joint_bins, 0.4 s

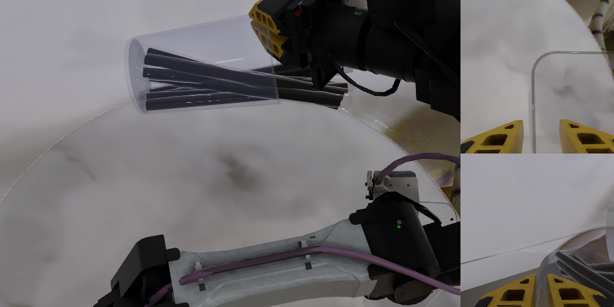R joints 41 76 95 -38 -5 92, 287 -44 427, 66 67 -33, -27 -19 -94, 8. L joints -86 134 134 -72 -33 -72, 128 -195 160, 56 -22 -80, -19 -97 13, 27. Camera -183 52 897, 54 -7 -84, -13 -99 0

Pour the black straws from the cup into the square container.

128 128 128 128 128 128 0 128 129 130 127 128 128 32
